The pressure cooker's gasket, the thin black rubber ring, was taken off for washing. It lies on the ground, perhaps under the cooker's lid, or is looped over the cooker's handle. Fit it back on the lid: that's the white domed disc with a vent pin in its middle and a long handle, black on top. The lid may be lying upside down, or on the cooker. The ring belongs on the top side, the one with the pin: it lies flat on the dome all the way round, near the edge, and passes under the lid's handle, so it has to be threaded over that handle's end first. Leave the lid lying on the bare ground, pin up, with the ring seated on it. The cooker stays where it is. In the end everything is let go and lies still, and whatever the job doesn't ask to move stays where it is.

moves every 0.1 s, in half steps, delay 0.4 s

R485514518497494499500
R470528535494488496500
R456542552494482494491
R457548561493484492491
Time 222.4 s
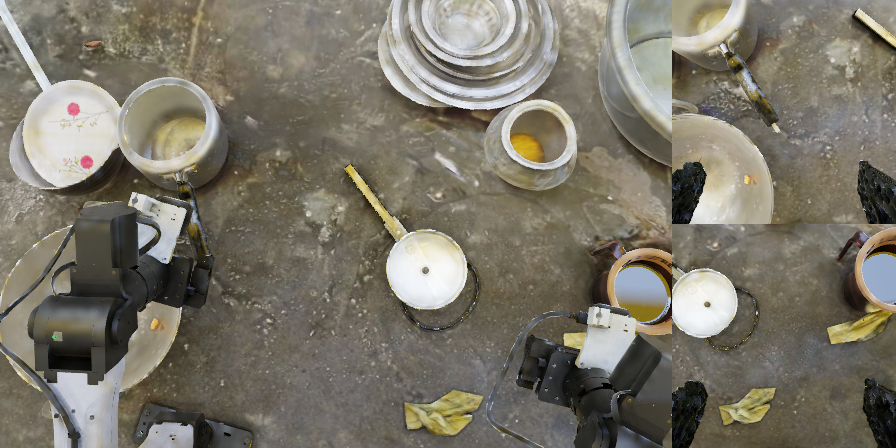C577 R574698255508589545597502477094 L443696288514587546597498474094

R463546561495488491495
R466542562497488491494
R464544564496488489495
R464544564494488489500
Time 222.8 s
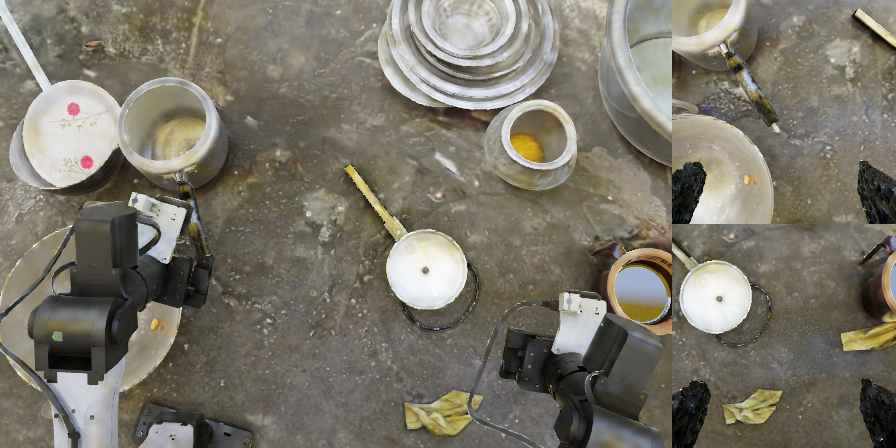C577 R567702260504590543599501487088 L443696288514587546597498474094

R462546565494486489494
R462546563494486489494
R461544561496486489500
R459542562496486489494
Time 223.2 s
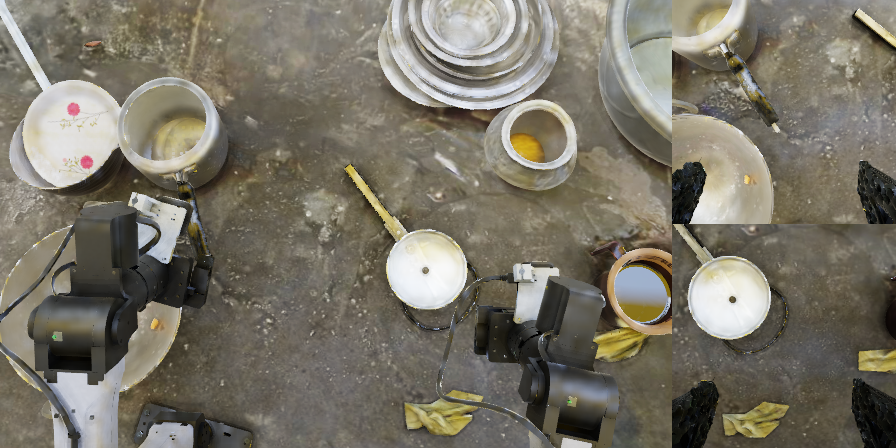C577 R559710269503592539600498499081 L443696288514587546597498474094

R460542564496486489494
R461538566499486490500
R460532570501484489494
R459528573501482489494
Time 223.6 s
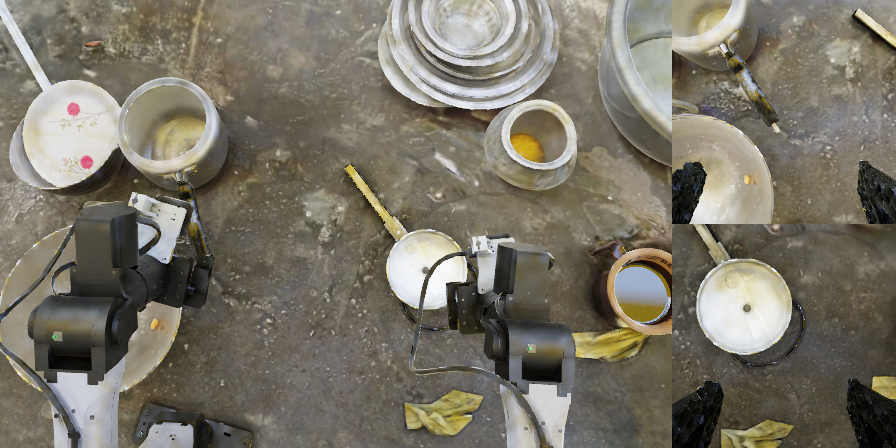C577 R551718278502594535599494510074 L443696288514587546597498474094

R456526571501480489500
R455532569499478490494
R454534566498478488494
R456534565498478488500
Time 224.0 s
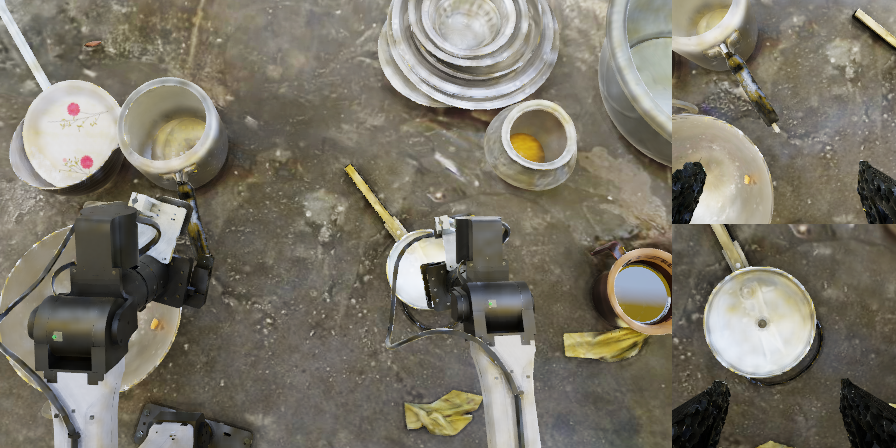C577 R543727287502595530598492519066 L443696288514587546597498474094

R454536566498478488494
R454538564496478489495
R455538561496478489500
R456540557494478487494
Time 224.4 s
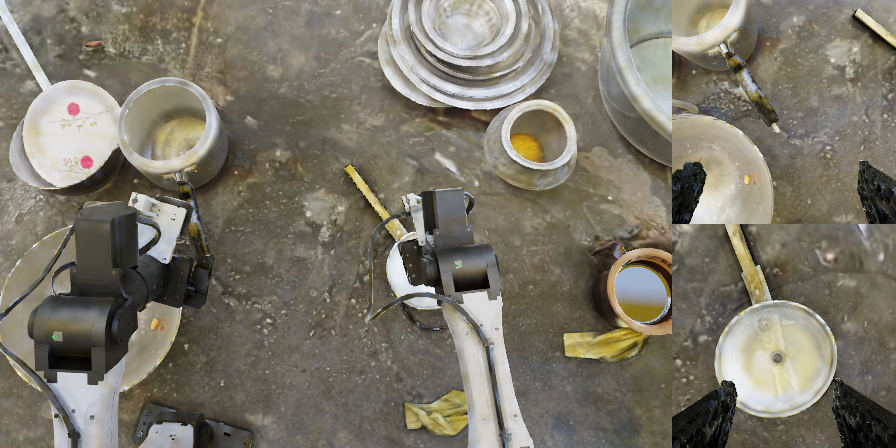C577 R535734297502596527595490530059 L443696288514587546597498474094

R457544550489476487494
R461544542487478487500
R477534518487484487500
R490538501485488488500
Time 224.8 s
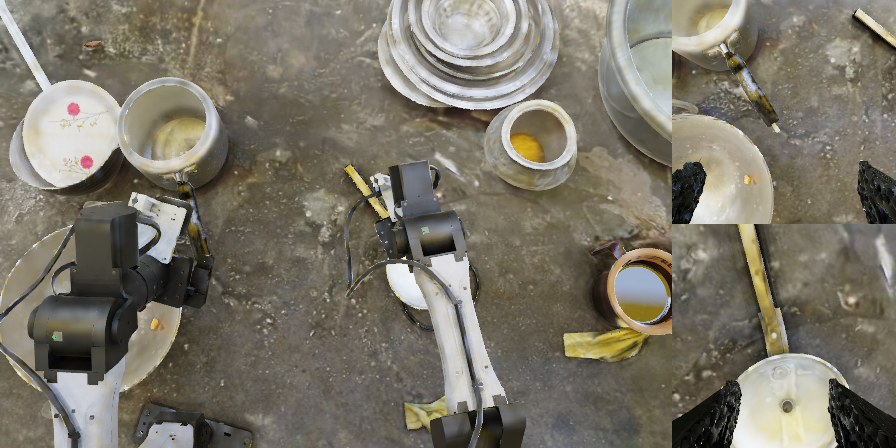C577 R527740308502596527591487540052 L443696288514587546597498474094

R498538494486490490500
R500540500489492491500
R499542498489494491500
R497536499491494490500
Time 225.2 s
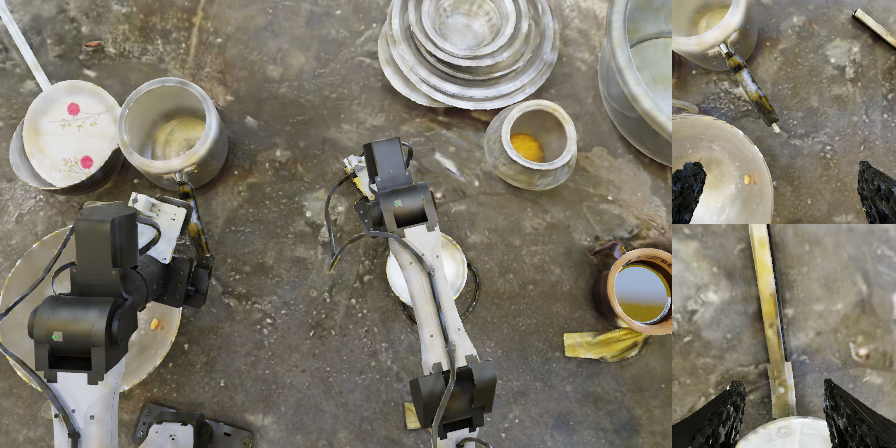C577 R519746318501596527586485548048 L443696288514587546597498474094

R497524499493496492500
R501520496494496494500
R503520495494496494500
R504524494494498494500
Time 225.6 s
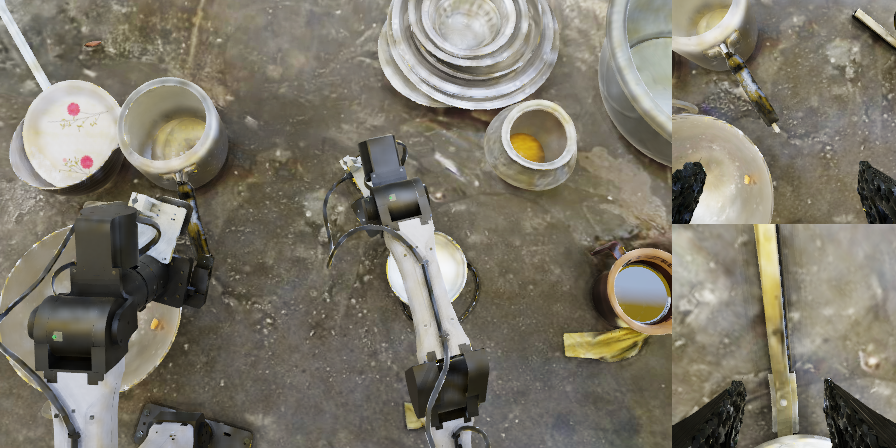C577 R519751319502597525585485551048 L443696288514587546597498474094

R504530494494498494500
R504536494494498494500
R504534494494498494500
R504530494494498494500
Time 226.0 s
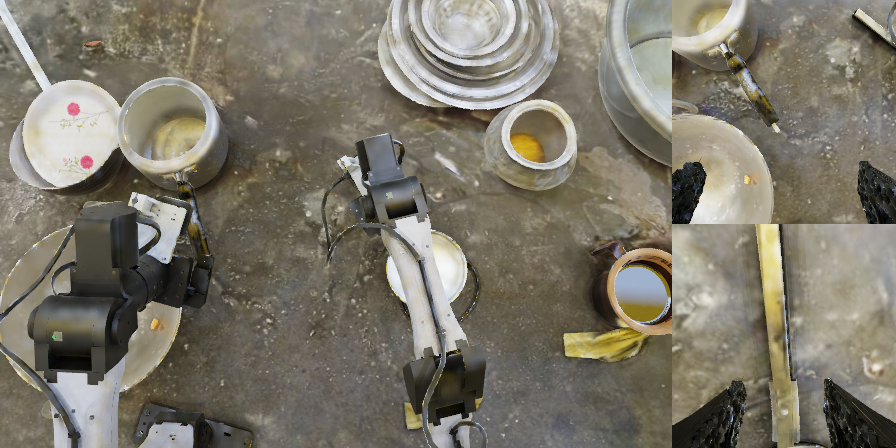C577 R518753320503597524584485552048 L443696288514587546597498474094

R505522496496498493500
R505522496496498493500
R505524496494498494500
R504524494494498494500
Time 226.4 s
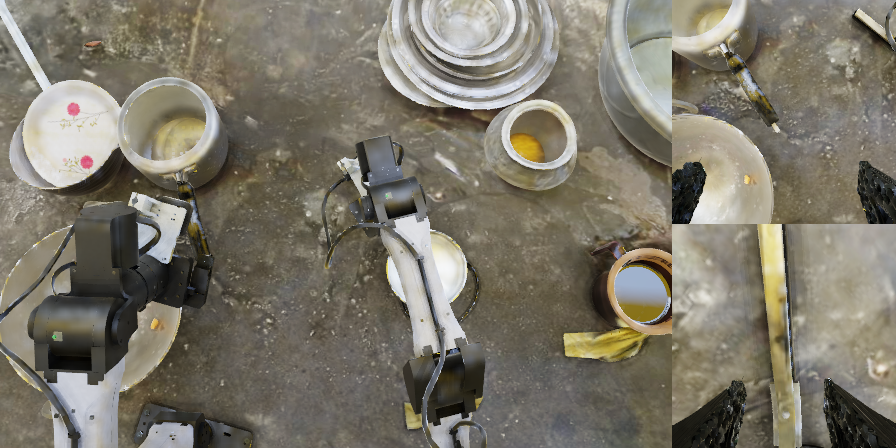C577 R518754320503597523584485552048 L443696288514587546597498474094

R504522494494498494500
R504520494496498495500
R504518494496498495500
R504518494496498495500
R503512497496498495500
R503510497496498495500
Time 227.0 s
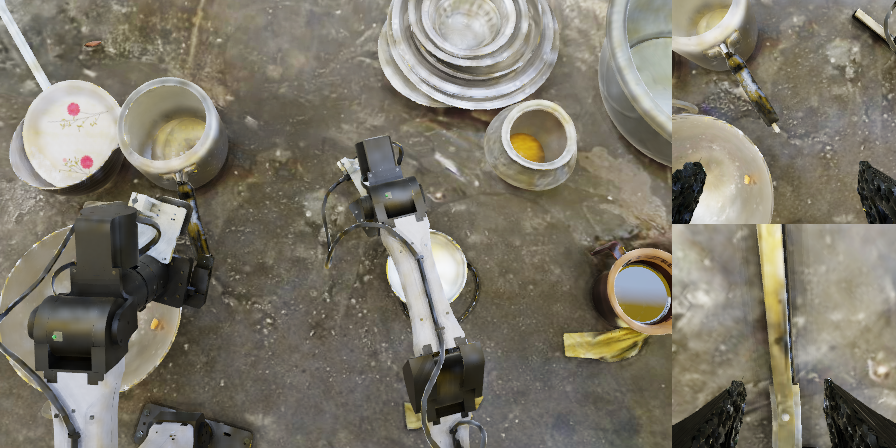C577 R518755320503597523584485552048 L443696288514587546597498474094

R503510497496498495500
R503510497496498495500
R503510497496498495500
R503510497496498495500
R503508497
R503506495
R501502496
R501500496
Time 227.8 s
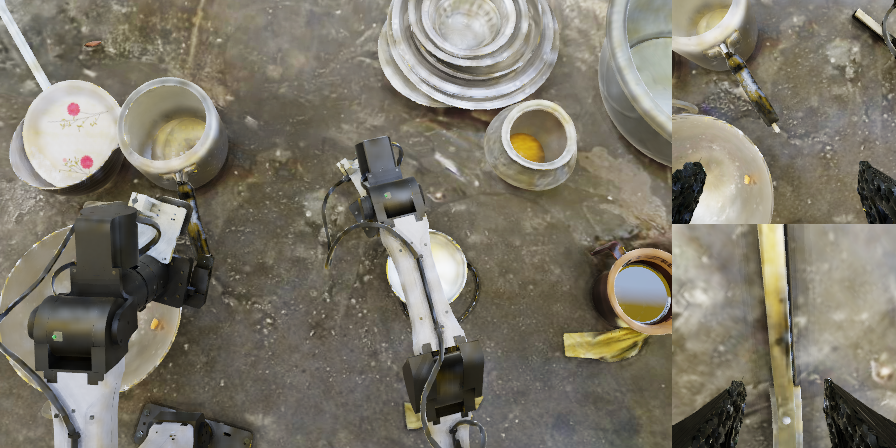C577 R519756320504597523584485553048 L443696288514587546597498474094

R500500494
R500500494
R500502494
R500502494
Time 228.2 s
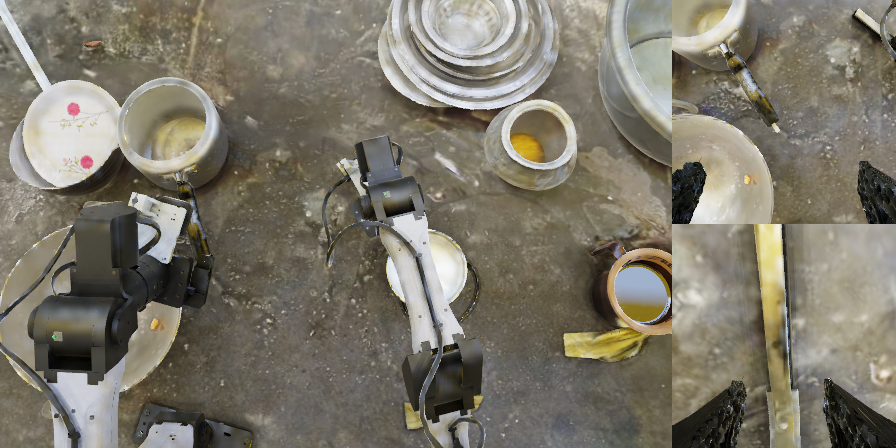C577 R519757320505597523583484553048 L443696288514587546597498474094

R500502494
R500502494
R500502494
R500502494
R499520498497500499495
R500538500500500500495
R501554502
R501562504
R499542515
R498536520
R500530513
R502524506
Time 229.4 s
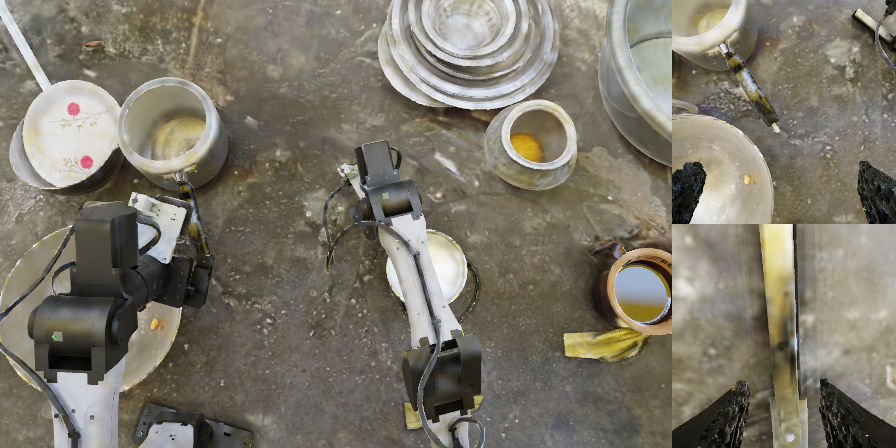C577 R519762319505598520583484554044 L443696288514587546597498474094

R503516501
R503514501
R503512501
R502514499
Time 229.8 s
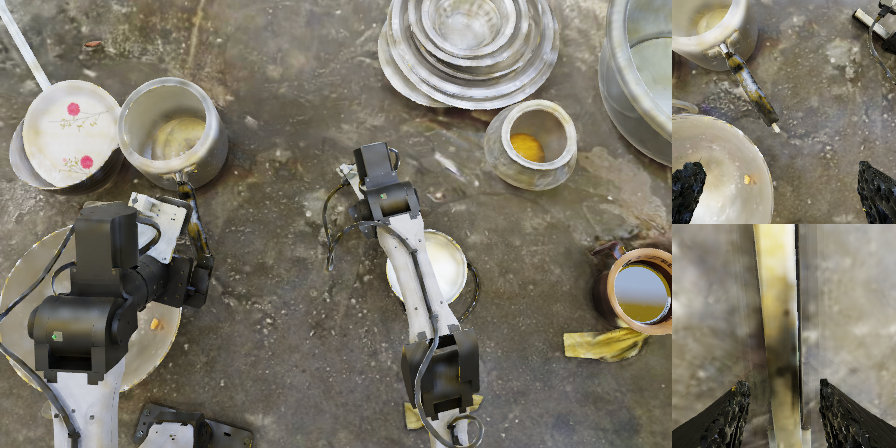C577 R519766321505597522583484553044 L443696288514587546597498474094

R502512499500500500460
R502514499500500500460
R502514499498500501479
R501514497498500501481
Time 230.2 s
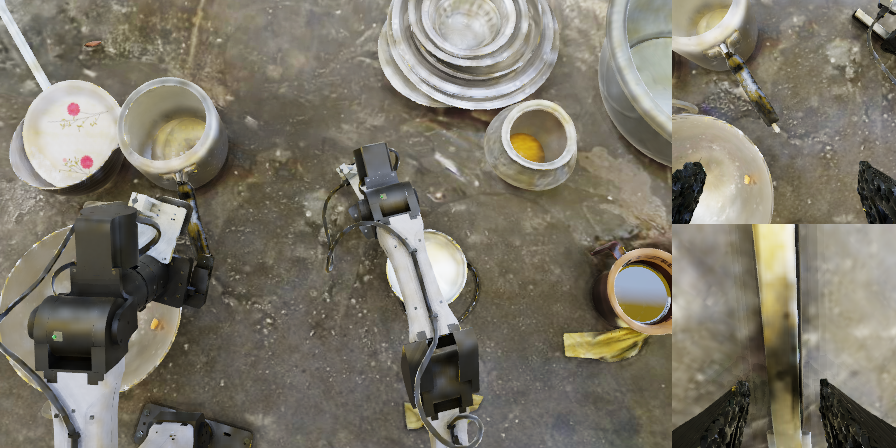C577 R519766321505597523583483553044 L443696288514587546597498474094

R501514497498500501481
R501514497498502501481
R501514497
R501514497
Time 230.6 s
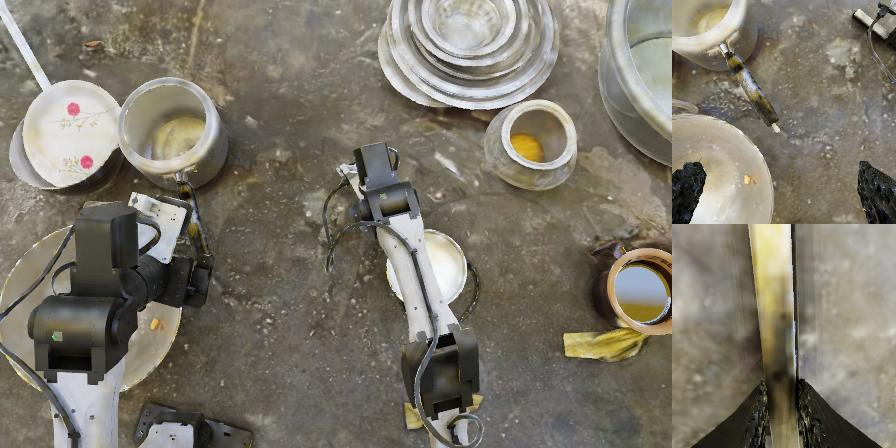C577 R519766322505597523583483554020 L443696288514587546597498474094

R503484495
R504454492
R506424492
R505406490507504508490
R506400485513506515490
R505400477515508520490
R501374485524510528490
R502356493537514541490
R506356492544518551490
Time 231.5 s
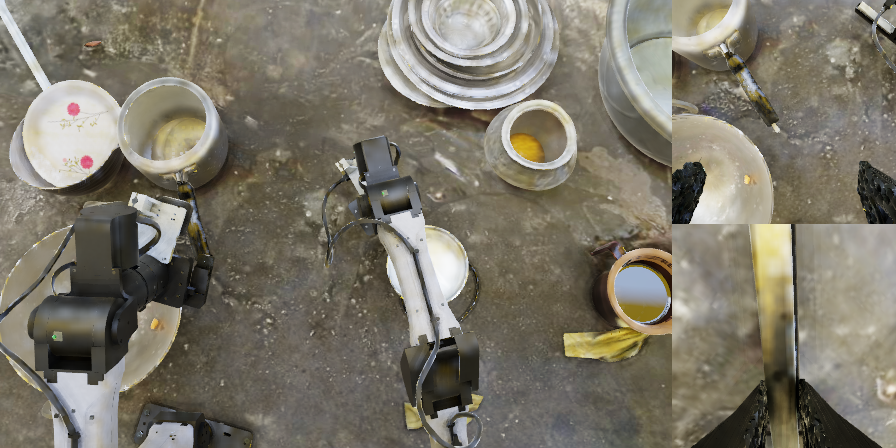C577 R519761322505597524583483554020 L443696288514587546597498474094

R506364487546520556490
R501370491547520560490
R495370497550520563490 L521508499494498489480
R491368497551518565490 L542516499487496479480
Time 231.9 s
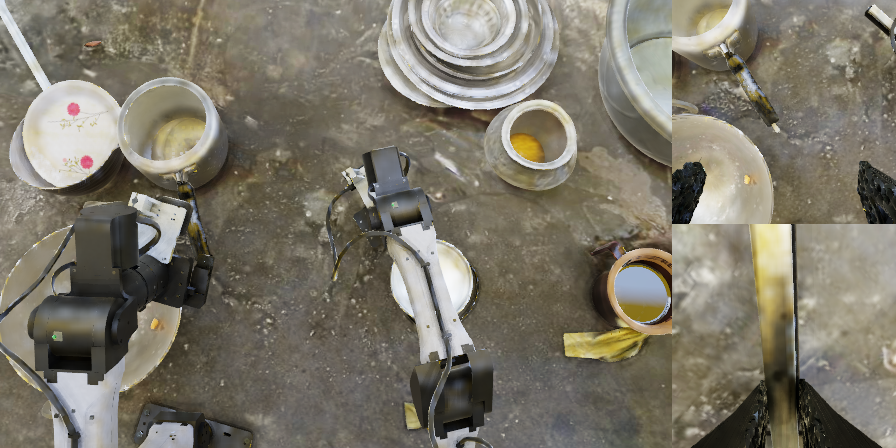C577 R520755315498597523585489551020 L443696288514587546597498474094

R491362497553516565490 L563524498481494466469
R491358497553514565490 L577530496476494459479
R490354495555514564490 L584532491472492454475
R491354490555512564490 L589530490470492453485
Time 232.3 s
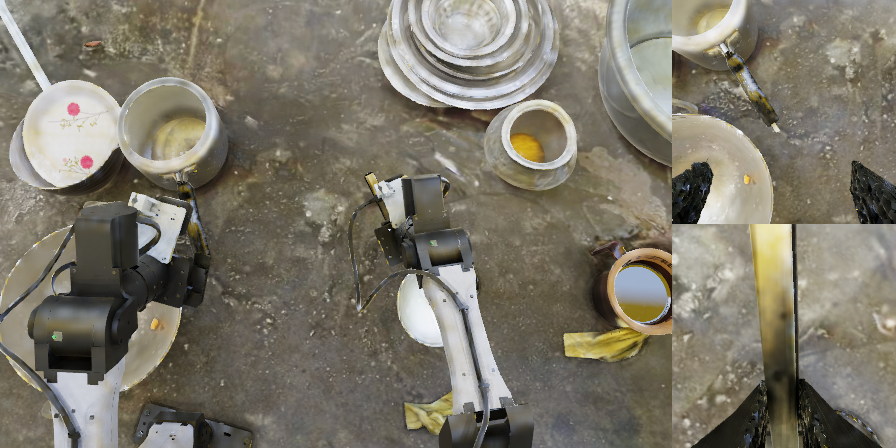C577 R524746307482592535591503541020 L444696288515588546597497475080

R491352486555510564490 L590526487467492452488
R492348484555510564490 L590524485465490452495
R494346481557508563490 L589522481463490453500
R494344477559508563490 L590520479462490454500
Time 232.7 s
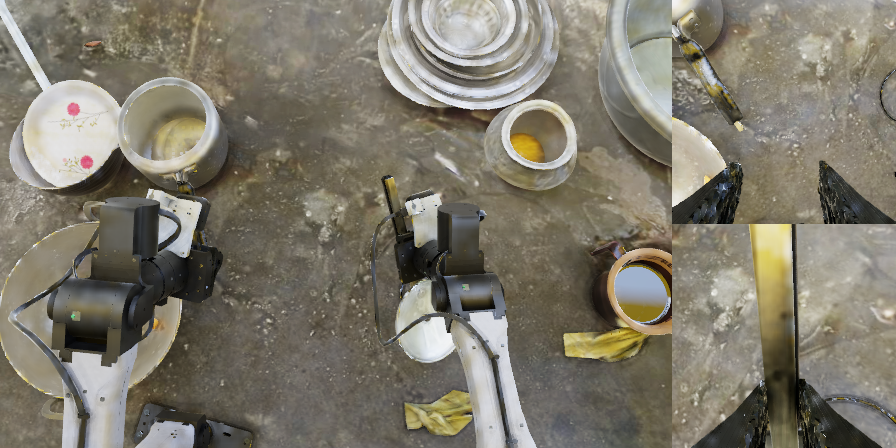C577 R526738302466580549593520532020 L453700288527589537596479479045

R496344474558506561490 L587516476458490455500
R496342470559506558490 L586514474457490457500
R498340467559504557490 L582512469455490460500
R492356477552500544490 L561508474465494470500
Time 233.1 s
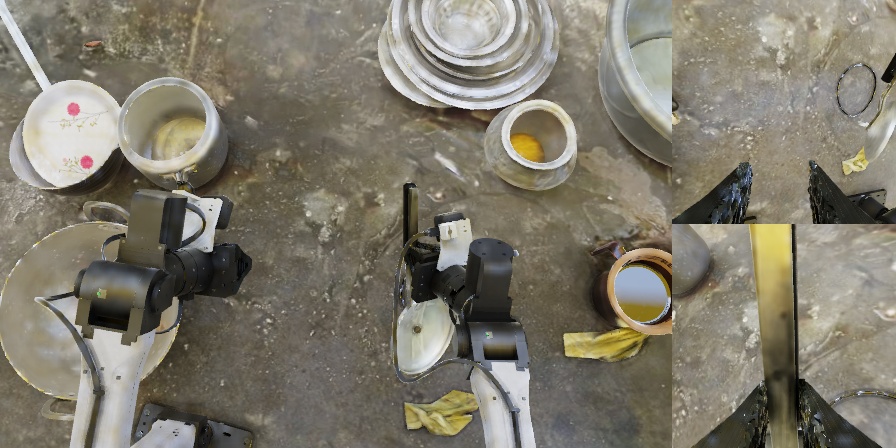C577 R528729296455564563589538525020 L464705286543587525590459489037

R494356475554498541490 L558506472463494470500
R498356467554500543490 L560504472459492471500
R505354452555504547490 L568508463452494469500
R510346446558508548490 L568508459448494469500
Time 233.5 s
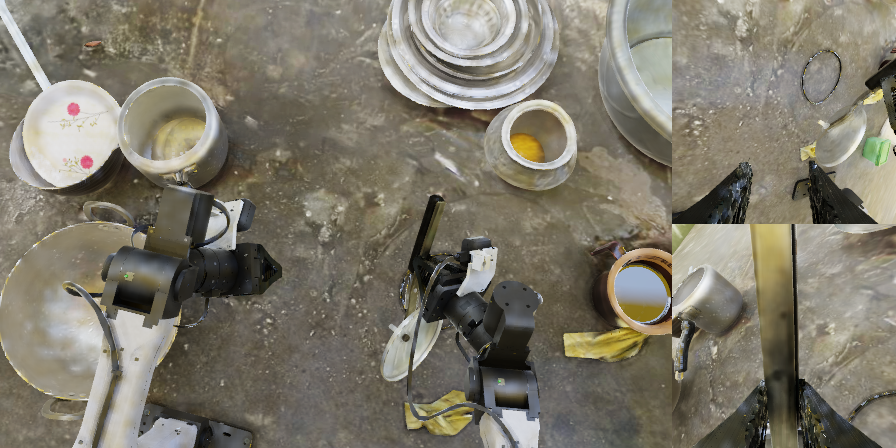C577 R531721290450544574581555521020 L475708283556582512582443503037

R501356460556502534490 L551504469460496475500
R505356458556504534490 L550500467459494478500
R509362457553506533490 L553498464455494477500
R513366451554508535490 L559502455448496475500
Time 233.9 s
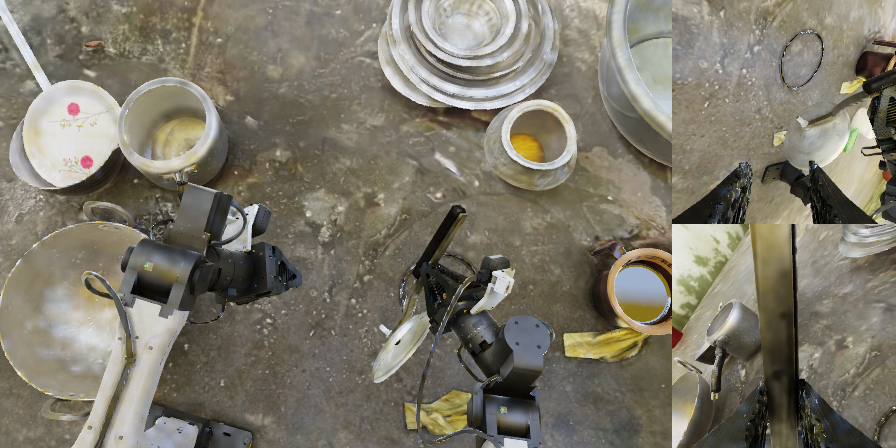C577 R532714286450527582571568521020 L482709279564576501575436516037

R510376459550506524490 L560508459453496478500
R506388468545504515490 L556510465462498481500
R506402475540502506490 L549508471472498484500
R505412477537502503490 L541504478477498487500
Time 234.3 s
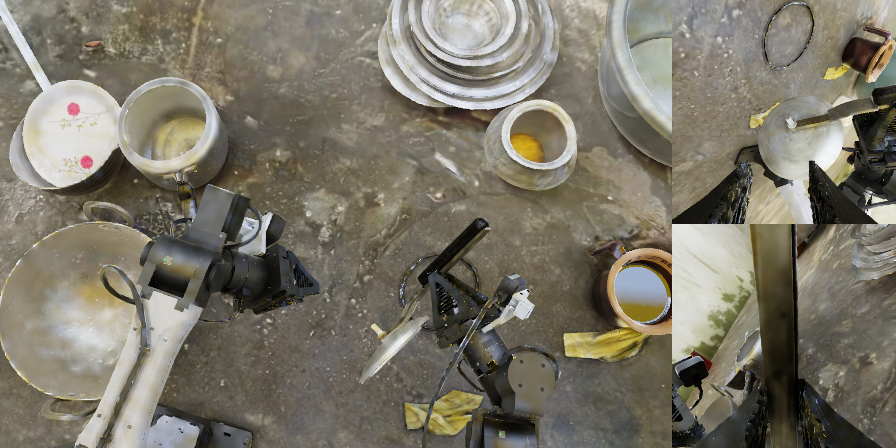C577 R534706282452510587560577524020 L489710276571570490569434530037

R505418477536502501490 L534502481482498489500
R504424480534502499490 L528500482486500490500
R504430482531502498490 L526502483489500491500
R503434484530500496490 L524502484491500492500
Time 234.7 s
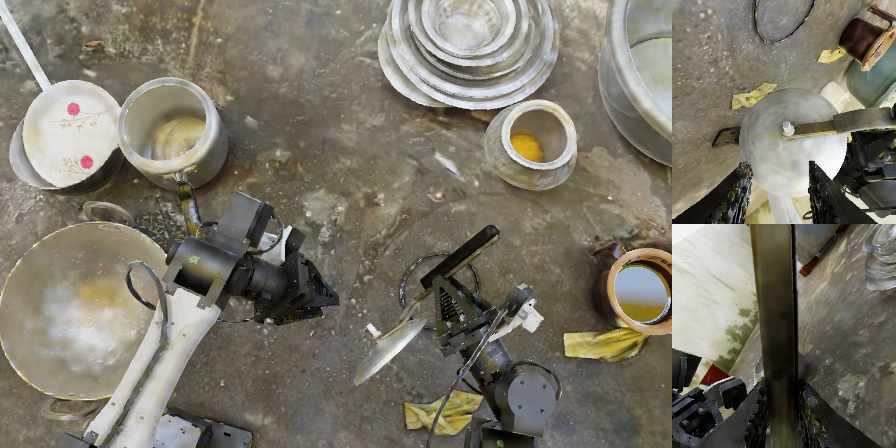C577 R534702281453502588554580527020 L496714271575564481565436541037

R504438486528500497490 L522502482491502492500
R504442488528500497490 L522500482494502494500
R504442488528500497490 L515496482494502494500
R504442486528500497490 L511494484494502494500
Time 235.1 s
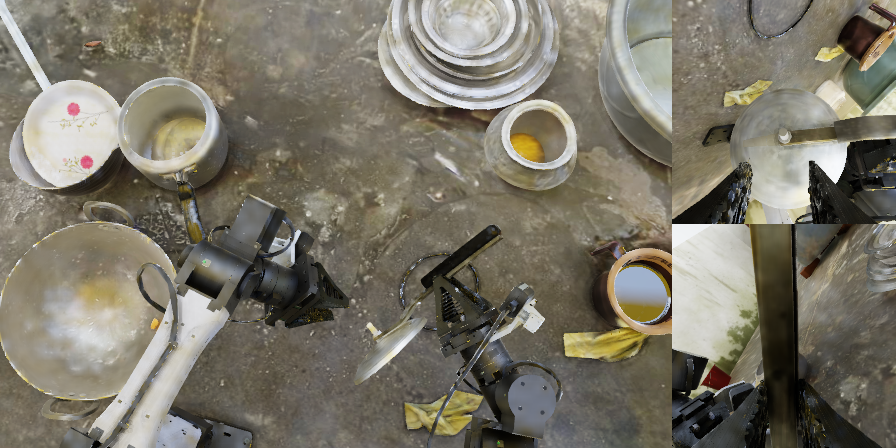C577 R534701281453501588553580528020 L499715271576562480563437544037

R501438485528500497490 L508494485494502494500
R501436485530500496490 L505492484494502494500
R501436485530500496490 L505494484494502494500
R501438485530500496490 L504492482494504494500
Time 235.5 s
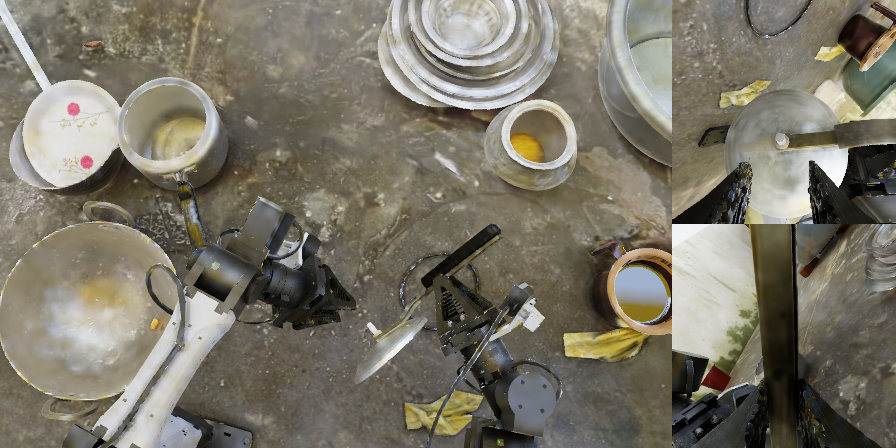C577 R535702281453501588553580527020 L501717270576561479563437545037

R501438485530500496490 L504492482496504495500
R503436484530500496490 L504490482496504495500
R503436484530500496490 L504490482496504493500
R501436485530500496490 L504490482496504493500
